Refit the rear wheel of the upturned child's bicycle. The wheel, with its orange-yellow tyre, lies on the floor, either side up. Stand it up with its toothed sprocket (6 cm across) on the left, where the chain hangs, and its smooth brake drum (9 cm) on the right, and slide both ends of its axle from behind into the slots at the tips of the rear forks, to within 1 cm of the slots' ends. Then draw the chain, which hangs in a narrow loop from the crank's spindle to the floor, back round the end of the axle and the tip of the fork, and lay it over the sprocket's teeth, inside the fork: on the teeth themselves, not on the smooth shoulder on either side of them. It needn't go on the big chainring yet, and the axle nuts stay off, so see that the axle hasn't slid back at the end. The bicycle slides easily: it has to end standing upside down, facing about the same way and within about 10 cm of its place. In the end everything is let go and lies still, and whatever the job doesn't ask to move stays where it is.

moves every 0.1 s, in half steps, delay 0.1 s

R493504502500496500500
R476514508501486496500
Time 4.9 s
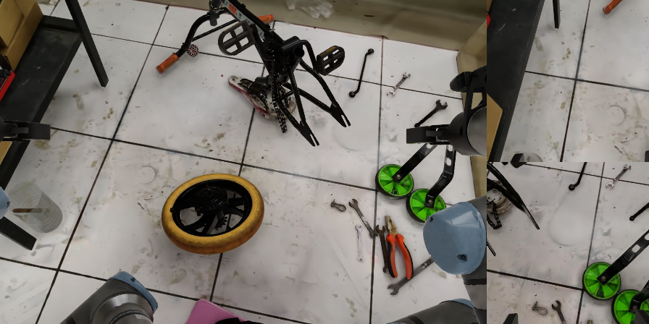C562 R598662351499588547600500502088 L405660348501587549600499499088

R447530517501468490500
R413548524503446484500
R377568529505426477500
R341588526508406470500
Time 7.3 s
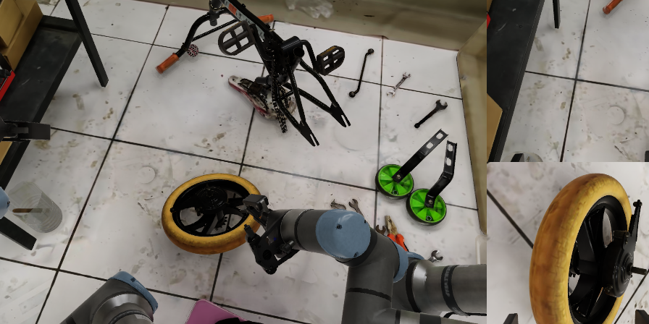C562 R513718324457584533447447567088 L405660348501587549600499499088

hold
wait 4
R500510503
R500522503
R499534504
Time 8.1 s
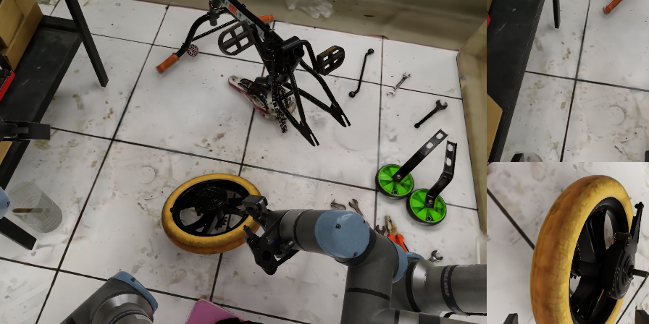C562 R512718323457584532447447566088 L405660348502587549600499499088

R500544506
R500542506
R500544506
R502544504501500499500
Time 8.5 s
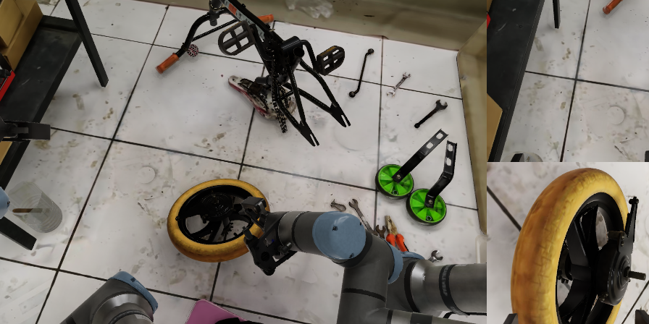C562 R512722324457584532447447566088 L405660348502587549600499499088

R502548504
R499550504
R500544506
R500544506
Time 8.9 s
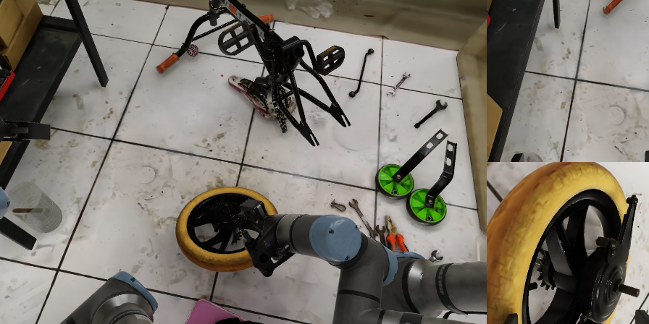C562 R512727325457584532447447566088 L405660348502587549600499499088

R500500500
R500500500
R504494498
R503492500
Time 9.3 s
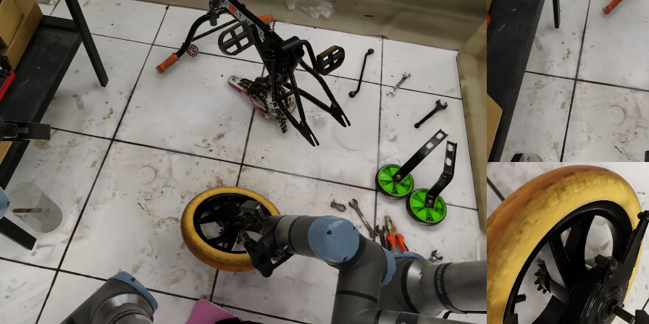C562 R512728325457584533447447566088 L405660348502587549600499499088

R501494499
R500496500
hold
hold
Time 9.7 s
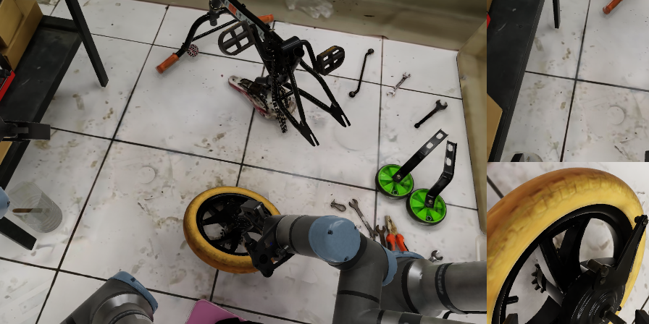C562 R512728325457584533446447566088 L405660348501587549600499499088

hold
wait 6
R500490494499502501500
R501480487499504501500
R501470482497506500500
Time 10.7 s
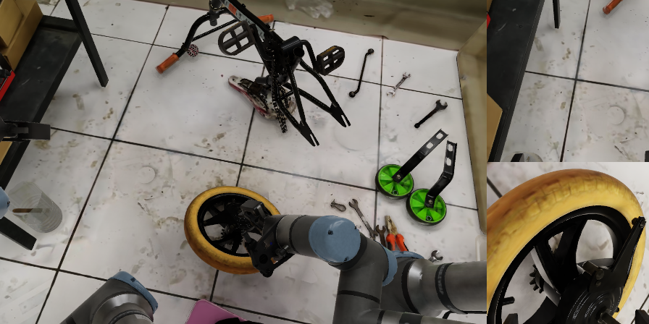C562 R512727324457584533447447566088 L405660348501587549600499499088

R500462479499508499500
R502458477499508499500
R500460479499508499500
R503468473497518500500
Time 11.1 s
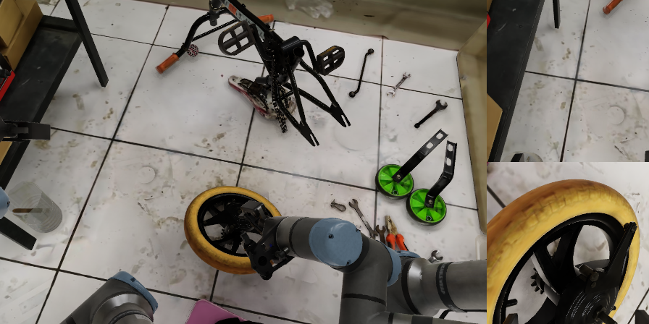C562 R512723322458585533449448568088 L405660348501587549600499499088

R503478467496526499500
R503486464496530499500
R504492460494536497500
R502496459494538497500
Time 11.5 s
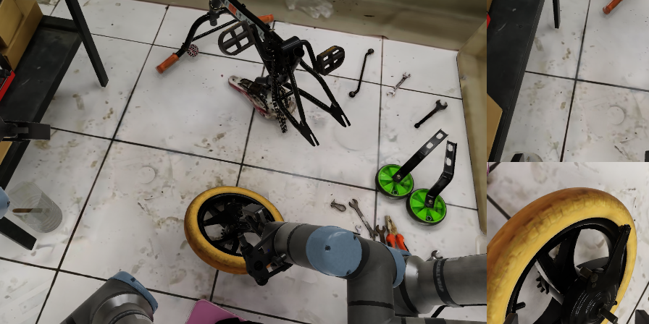C562 R512720318462585536455449573088 L405660348501587549600499499088

R502496459494538497500
R502498462496536499500
R502498462496534499500
R503498464496532499500
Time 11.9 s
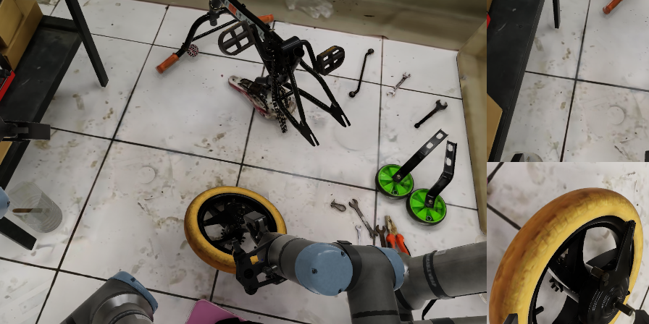C562 R512720313469587539467452581088 L405660348501587549600499499088

R503498467496530499500
R501498472496528499500
R502498474496524499500
R502498477497522500500
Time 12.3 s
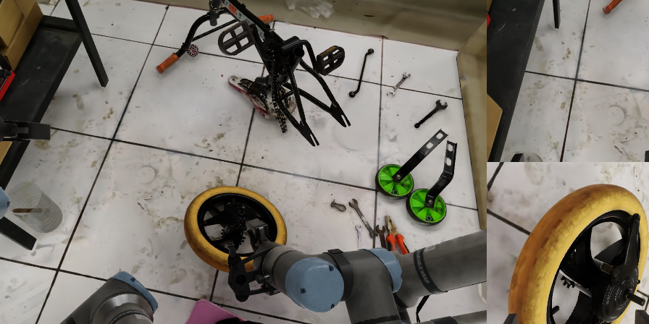C562 R512720309474588541477453585088 L405660348501587549600499499088

R502498477497520500500
R502498480497518500500
R502498480499518499500
R501500484499514499500
